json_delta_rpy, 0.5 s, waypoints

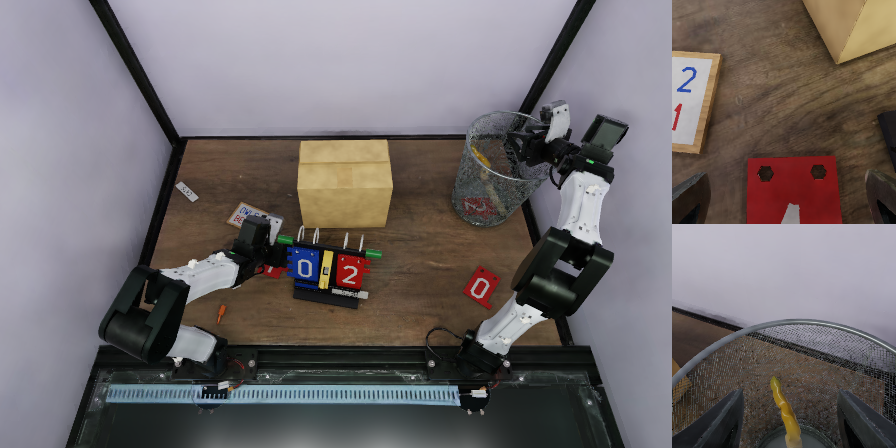R 472 -431 310, 86 39 -33, 40 -92 -3, 50. L 314 183 48, 62 -22 -75, -33 -94 0, 81. Camera -172 3 959, 52 1 -86, 0 -100 -1

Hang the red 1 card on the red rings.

{"right": {"position": {"x": 0.7, "y": -0.7, "z": 3.3}, "rotation": {"roll": -0.4, "pitch": -0.4, "yaw": -0.1}}, "left": {"position": {"x": -2.3, "y": 1.1, "z": -33.8}, "rotation": {"roll": -0.2, "pitch": 0.1, "yaw": 0.5}, "grip": 0.88}}
